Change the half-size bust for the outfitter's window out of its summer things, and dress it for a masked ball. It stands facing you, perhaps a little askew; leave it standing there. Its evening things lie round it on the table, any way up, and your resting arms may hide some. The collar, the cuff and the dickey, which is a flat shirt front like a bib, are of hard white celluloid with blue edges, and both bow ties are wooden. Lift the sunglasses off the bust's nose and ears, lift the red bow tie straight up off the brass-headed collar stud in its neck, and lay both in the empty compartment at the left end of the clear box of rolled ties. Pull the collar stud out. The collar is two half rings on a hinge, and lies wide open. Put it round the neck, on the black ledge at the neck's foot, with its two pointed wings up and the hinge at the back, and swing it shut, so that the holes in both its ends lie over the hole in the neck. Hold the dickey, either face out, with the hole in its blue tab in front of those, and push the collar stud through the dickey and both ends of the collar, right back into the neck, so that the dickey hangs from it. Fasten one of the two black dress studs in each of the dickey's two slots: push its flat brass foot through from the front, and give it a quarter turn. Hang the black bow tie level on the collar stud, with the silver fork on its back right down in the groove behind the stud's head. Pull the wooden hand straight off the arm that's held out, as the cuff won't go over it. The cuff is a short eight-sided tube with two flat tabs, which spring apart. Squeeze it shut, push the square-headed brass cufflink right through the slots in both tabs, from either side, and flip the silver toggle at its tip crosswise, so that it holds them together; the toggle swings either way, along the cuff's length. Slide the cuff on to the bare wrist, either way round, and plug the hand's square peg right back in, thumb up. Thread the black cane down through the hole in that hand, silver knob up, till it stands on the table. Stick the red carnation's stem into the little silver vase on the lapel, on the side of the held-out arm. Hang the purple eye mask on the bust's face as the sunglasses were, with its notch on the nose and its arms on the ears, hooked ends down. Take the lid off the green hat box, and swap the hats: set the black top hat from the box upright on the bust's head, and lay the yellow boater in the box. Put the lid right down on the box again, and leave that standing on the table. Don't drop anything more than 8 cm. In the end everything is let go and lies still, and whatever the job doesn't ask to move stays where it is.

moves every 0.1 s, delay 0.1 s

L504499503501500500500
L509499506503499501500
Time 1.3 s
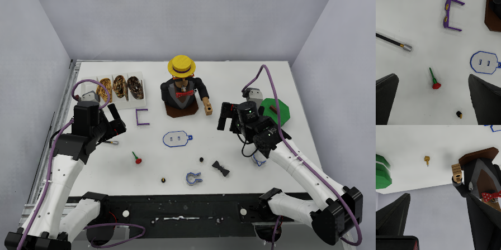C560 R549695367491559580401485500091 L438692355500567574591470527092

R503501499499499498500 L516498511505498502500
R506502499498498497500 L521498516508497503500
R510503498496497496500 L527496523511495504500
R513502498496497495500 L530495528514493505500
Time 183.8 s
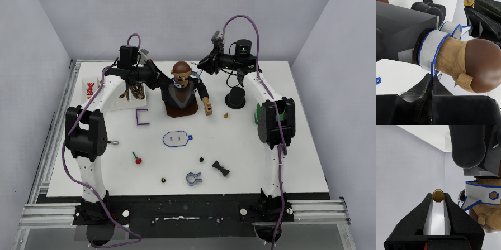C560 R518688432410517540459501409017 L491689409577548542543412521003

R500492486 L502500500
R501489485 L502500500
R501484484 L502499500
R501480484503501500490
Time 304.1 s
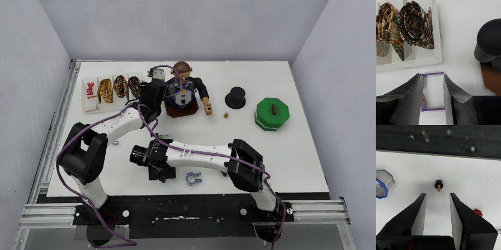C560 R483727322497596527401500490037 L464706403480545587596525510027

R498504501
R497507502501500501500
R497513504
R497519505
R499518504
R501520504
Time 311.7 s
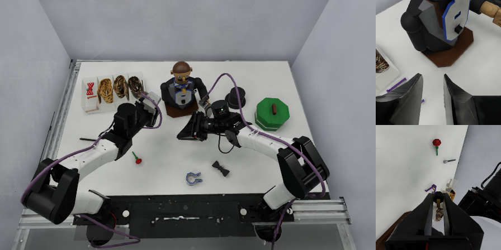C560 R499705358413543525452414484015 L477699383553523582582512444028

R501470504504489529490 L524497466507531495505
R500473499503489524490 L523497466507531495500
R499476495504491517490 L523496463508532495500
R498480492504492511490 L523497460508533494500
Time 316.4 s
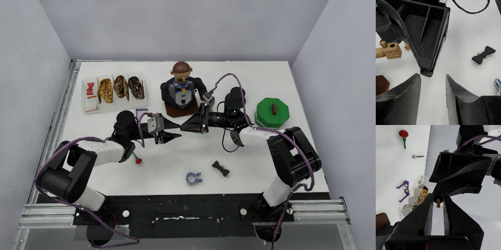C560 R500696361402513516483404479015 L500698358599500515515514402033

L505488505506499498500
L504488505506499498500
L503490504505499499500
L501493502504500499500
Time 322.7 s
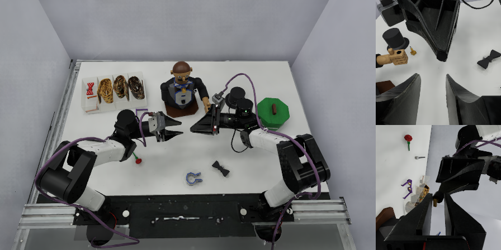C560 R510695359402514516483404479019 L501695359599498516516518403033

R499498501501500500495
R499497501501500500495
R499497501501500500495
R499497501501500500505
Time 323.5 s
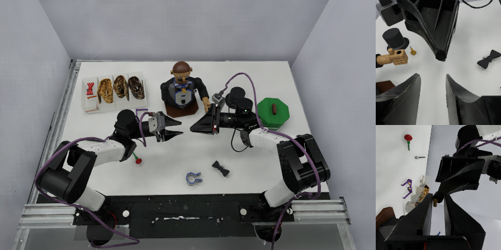C560 R510695359402514516483404479018 L501695359599498516516518403033

hold
L501502499499500502500
L502504499498499504500
L503504498497498507500
L505503497497497509500
L506501498497497510500
L506500501497496510500
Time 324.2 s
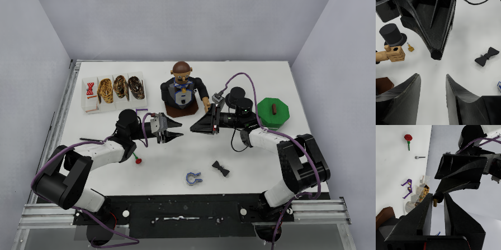C560 R510695359402514516483404479018 L502696358599502517516517403033

L505501502497496511500
L505503501496495512500
L505502500497496512500
L505501499497496512500
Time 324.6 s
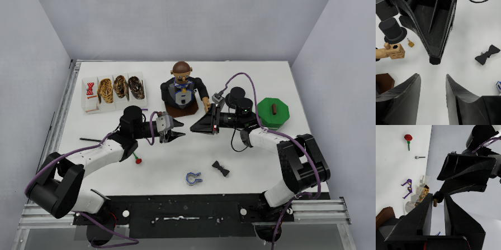C560 R510695359402514516483404479018 L504694357597512521518518403033

L504501500497496511500
L504502500497495511500
L505499500498495510500
L506495501500496510500
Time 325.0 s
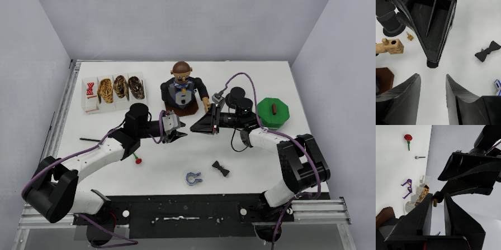C560 R510695359402514516483404479018 L505694357595520523520517404033

L504494502500497507500
L502494502501498504500
L499498501
L500498500
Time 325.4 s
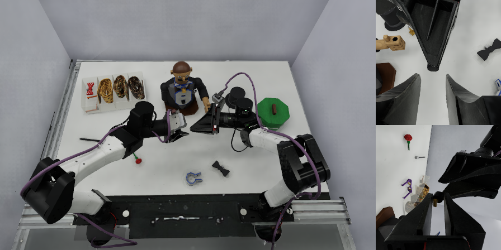C560 R510695359402514516483404479018 L507693357592527527523518404033

L501496499
L502496499
L502495499
L502494500
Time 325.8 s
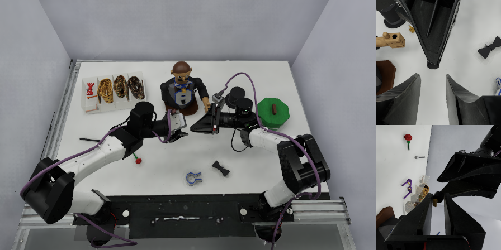C560 R510695359402514516483404479018 L506694357592529528523518404033

L502494501
L501496500
hold
hold
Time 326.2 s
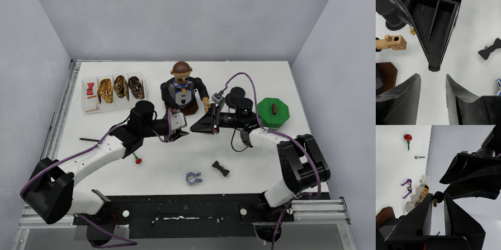C560 R510695359402514516483404479018 L507693357592528528523519405033

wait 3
L503502501
L506504502
L508505502500500499500
L510507504
L510507507
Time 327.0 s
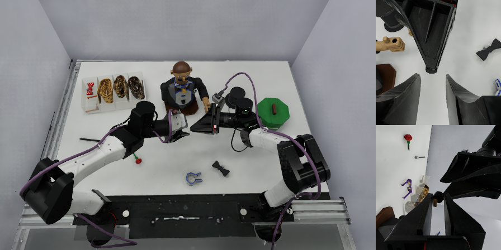C560 R510695359402514516483404479018 L508693356592527527522520404033

L509508508
L509507509
L509505509
L507503508
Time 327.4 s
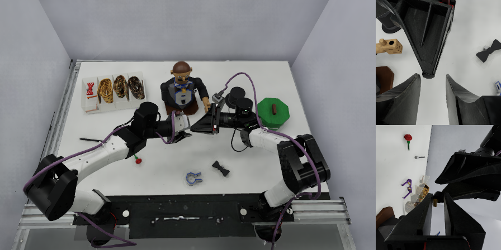C560 R510695359402514516483404479018 L510694356592528526521520404033

L505502508
L503501507
L503501507
L503502507
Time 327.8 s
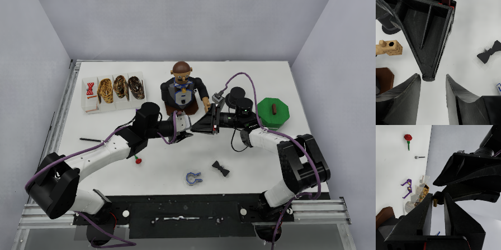C560 R510695359402514516483404479018 L511695357592528526521520404033

L503502507
L503502506
L501501504
L501499502
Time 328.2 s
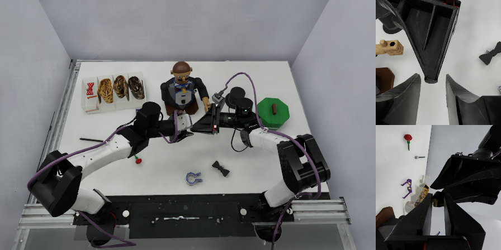C560 R510695359402514516483404479018 L511695358592527527522520405033

hold
hold
hold
hold
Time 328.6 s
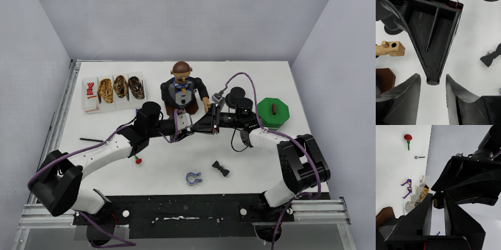C560 R510695359402514516483404479018 L512695358592527528523520405033

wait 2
R500500500500500500514 L499501499499501500492
R500500500500500500510 L499501499499501500492
R500500500500500500508 L500501499499501500468
L500501499499501500474
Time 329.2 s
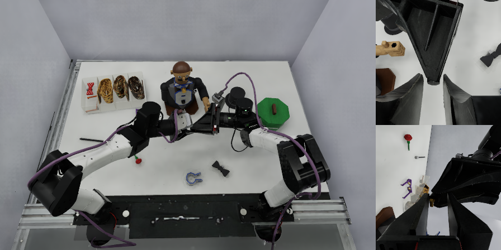C560 R510695359402514516483404479029 L512695358592527528523519405021

L500501499500501500484
L500501500500500500485
L500501499500501500485
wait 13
R500500499500500500513
R500500499500500500513
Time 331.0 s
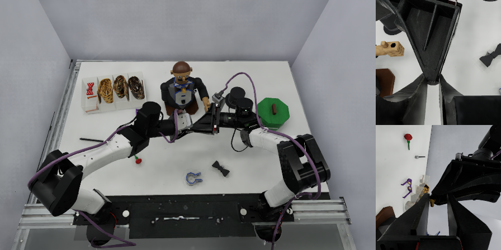C560 R510695359402514516483404479029 L512695358592526527523519405016

R499500499500500501510
R499498499 L499504499
L498504500
L498504500
L498504500
L498504500
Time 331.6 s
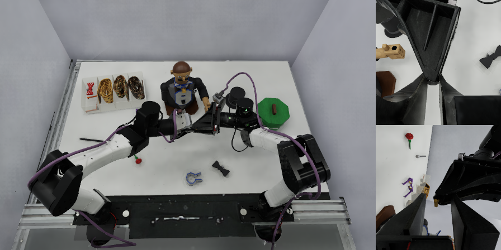C560 R510695359402514517482404479040 L512694358593525527522520404016

L498504500
L498504500499498502490
L498504500
L498504501499498502490
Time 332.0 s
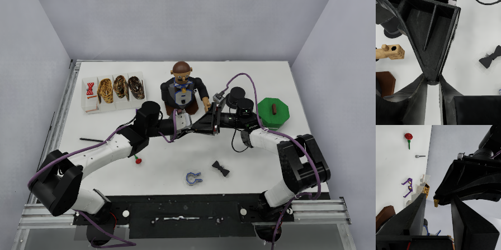C560 R510695359402514517483404479040 L512694358593525526522520404016

L498504501499498502490
L498505501498498502490
L498505500
L498505500
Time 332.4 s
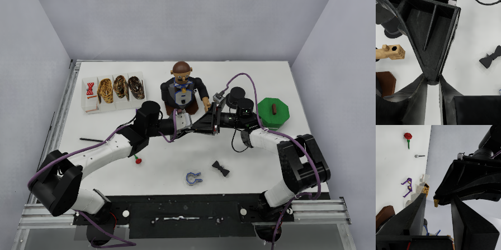C560 R510695359402513517483404479040 L512694358593525526522520404016

L498505500
L498505500
L499505500
R503500500 L499505500
R506500500 L499505500
R510500499 L499505500
R513500498 L499505500
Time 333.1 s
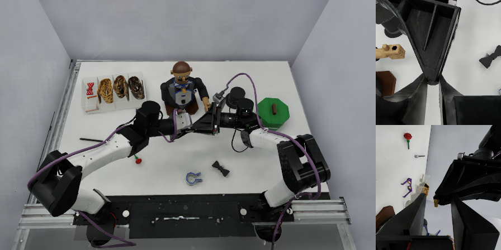C560 R510695359402513517483404479040 L512694358593525527522520404016

R517499496 L499504500
R520498495 L499503501
R519500496 L500497501
R517503495 L501493502503501497490
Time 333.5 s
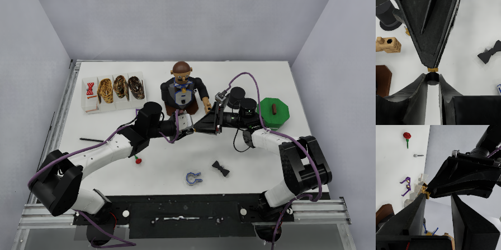C560 R512694359402512517484404478041 L511697358592530527522518404015

R516503494 L502494501502501497490
R517504494498499498500 L502493501502501497490
R516509494497500497500 L503488502504501496490
R516513495495500496500 L503486503505501496490
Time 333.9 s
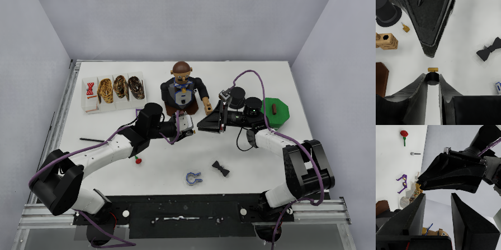C560 R516690359402509517487404474041 L511699357591532527522516404015

R513516495494500496500 L503486503505501496490
R510516495494500496500 L503487502504501496490
R508516495494500496500 L503488502504501497490
R507516496494500496500 L502491501503501497490
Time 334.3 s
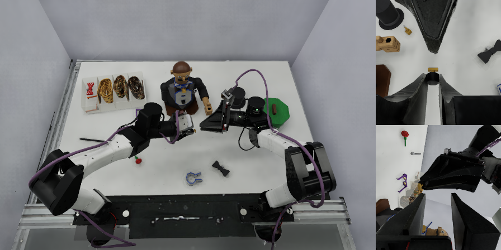C560 R518690358402510516486404474041 L512697358592529527523518404015

R507515496495501497500 L501493500
R507515497495501497500 L500494500
R506513497495501497500 L499497499
R504512497495500497500 L499498500
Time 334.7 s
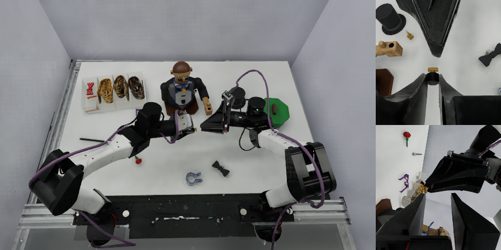C560 R519691358402511517485404474041 L512696358593527527522519404015

R502509496495500498500
R501506497496500499500
R501503498
hold
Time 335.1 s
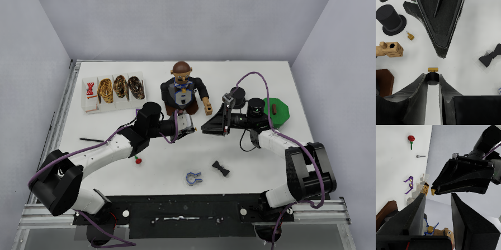C560 R519694357402513516483404478041 L512695358593526527522519404015

hold
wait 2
R502501502500501499500 L499501501499498500490
R503503503500502497500 L499501503500496500490
R507504504501503494500 L499501506500492498490
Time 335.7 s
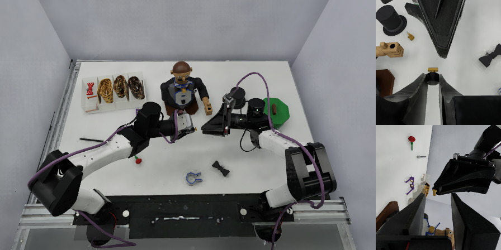C560 R520694357402514516483404479041 L512695358593526527522519404015

R509505505502504492500 L499500510500489497490
R516504512506507487500 L499502514500483496490
R521503519510510483500 L499501519501478495490
R524502524512512480500 L498503524501474494490
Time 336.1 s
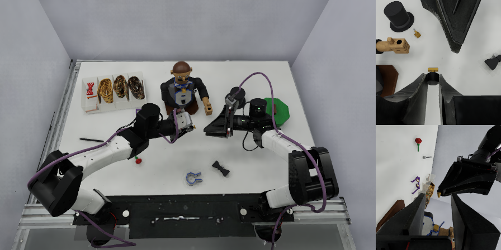C560 R523696357404520519476405479041 L511695361590525536532519407015

R525504524512512479500 L497504529501471493490
R526507523512513478500 L495506531501468493490
R528509524511513477500 L495510530500467493490
R529508524512514477500 L494513528499467494490
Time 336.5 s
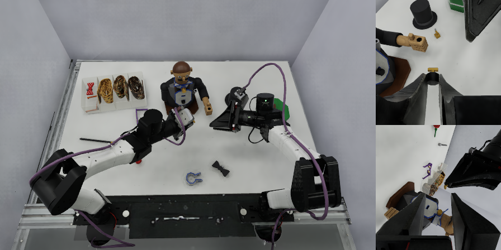C560 R530696362411533532458414472041 L511695366580519556554518417015

R529505526513514477500 L493511527500467493490
R530503526513514477500 L491509528500466493490
R531502527513514477500 L491508528501466493490
R528500526512512479500 L491506528501467493490
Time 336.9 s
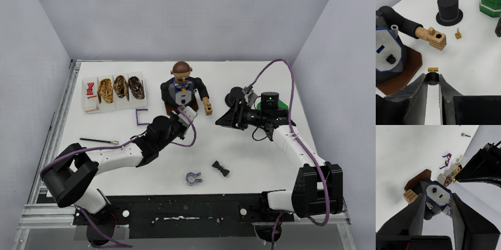C560 R537698367423545545440426470041 L510699372563517576574515435015

R524499523510511482500 L492502529502467492490
R517498518507508487500 L493496529503468491490
R511496514506506492500 L494495527503469491490
R507493512505504495500 L493497525503468492490
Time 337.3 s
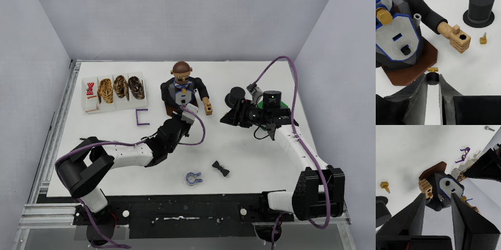C560 R543700371433552553428437471041 L508703379541515590590512457015

R505492511505503496500 L492501525502467492490
R504492511504503497500 L492504525502467493490
R504492511504502497500 L490506525502466493490
R503492509504502498500 L489507522501466494490
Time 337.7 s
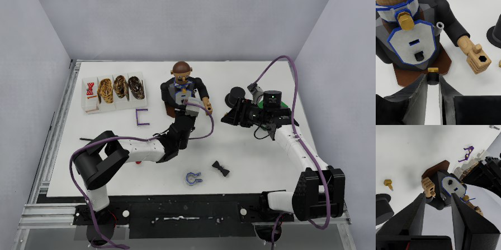C560 R544699372435553555426439471041 L507703387516512598598506483015

R502495506503501498500 L489509518501466495490
R501500503 L490510512500471497490
L490512507499476499490
L490512505499484501490
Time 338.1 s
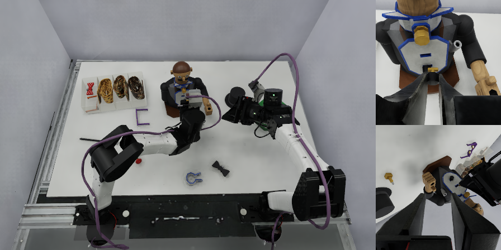C560 R544698373437552558424442471041 L506702394489509599599498511015

L491510505499489502490
L493510506498493503490
L496509507498495503490
L496509508498496503490
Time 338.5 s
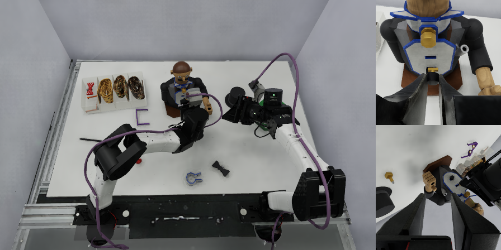C560 R545698373438552558424442471041 L505702395482509598598496518015

L495510510498496504490
L496512510498497504490
L498512510498497504490
L499511507498498504490
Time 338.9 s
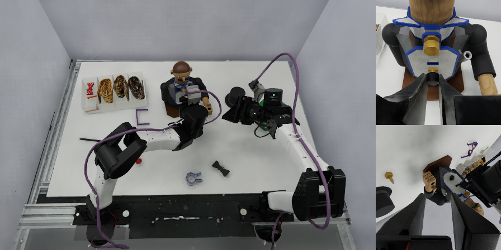C560 R545698374438552558424442471041 L503702397480508598598496520015

L501510505498499504490
L501509503498499504490
L502509502498499504490
L501509502498499504490
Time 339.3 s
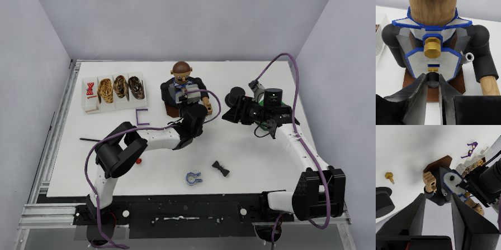C560 R545698374438553558424442471041 L503702398480509598598496521015

L501509502498499504490
L501509502498499504490
L499507501498499503490
L498503500
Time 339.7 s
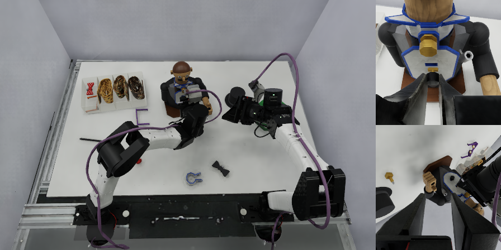C560 R545698374438553558424442471041 L504704399479509597598498521015

L498500499
L498499500
L498498500
L499497500
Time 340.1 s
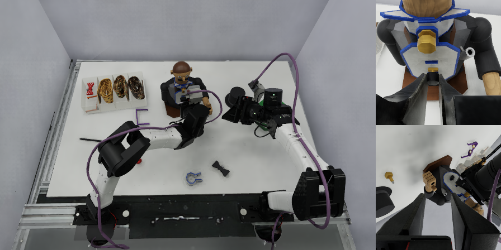C560 R545698374438552558424442471041 L503705399479510597598500521015

L499498500
L499498500
L499498500
hold
hold
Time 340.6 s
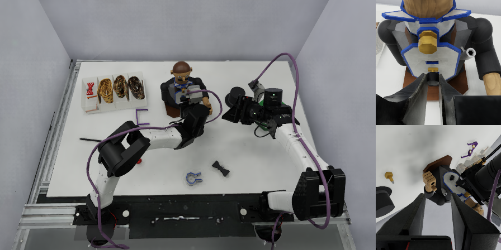C560 R545698374438552558424442471041 L503705399479510597598500522015

hold
L500498501
L499497502
L499497504
L499497504
L500497505
L501498504
L502499504
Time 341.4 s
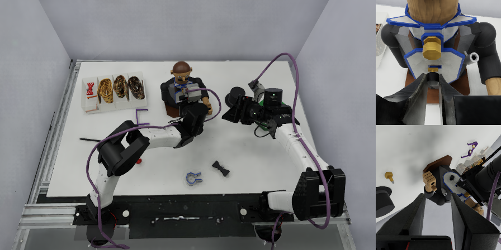C560 R545698374438552558424442471041 L502704400477510597597499523015

L502500505
L502501504
L503502503
L503502503
L503502503
L503502503
L503502503
L503502503
L503502503
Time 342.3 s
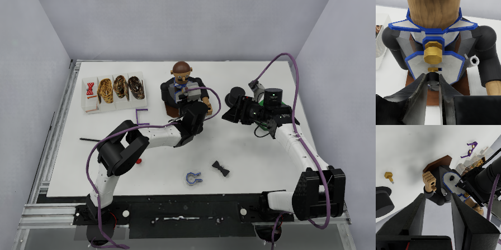C560 R544698374437552558424442471041 L502704401477510597597499523015

L502501502
L502501502
L502501502
L502501502
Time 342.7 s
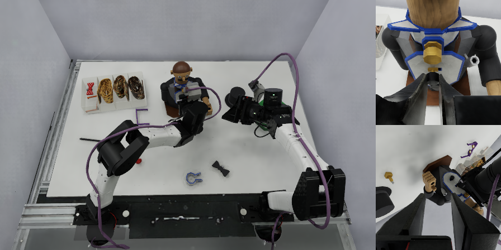C560 R544698374437552558424442471041 L502704401477510597597500523015

L502501502
L502501502
L502501502
L502501502
L502501502
L502501502
L502502502
L502503503
L502503503
L502503503
L501502503
hold
L502500496
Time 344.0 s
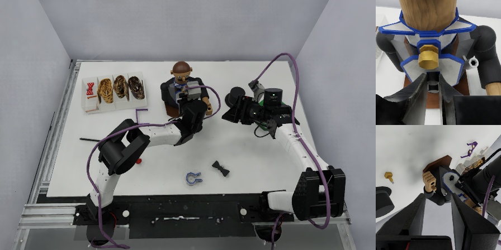C560 R544698374437552558424442471041 L502705403479510597598500522015

L503500494
L503500494
L502500495
L500500496
L499500496
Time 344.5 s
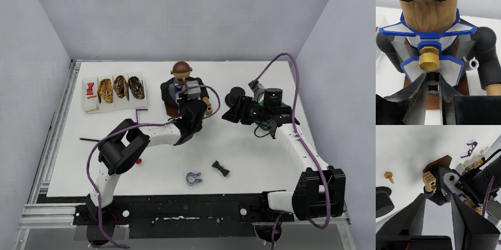C560 R544698374437552558424442471041 L502705403479510597598500521015

L499501496
L498501497
L497501498
L497501499
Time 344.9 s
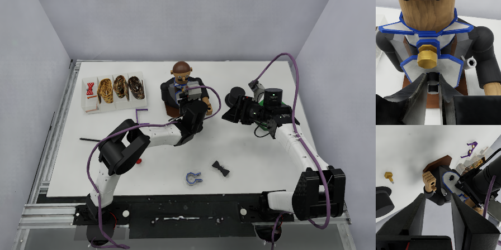C560 R544698374437552558424442471041 L502704403479510597598499522015

L497502499
L498501499
hold
hold
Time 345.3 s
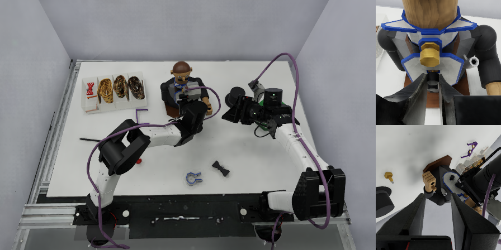C560 R544698374437552558424442471041 L502705402478510597597499522015

hold
L499499502
L499499503
L499499505
L500499506
L501499505
L501499505
L501499505
L501499505
L501499505
L501499505
L501499505
L501499504
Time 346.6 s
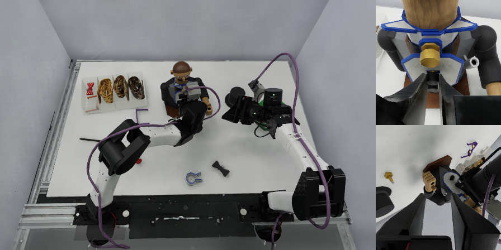C560 R544698374437552558424442471041 L502705403478510597598499522015

L502500503
L502501501
L502500501
hold
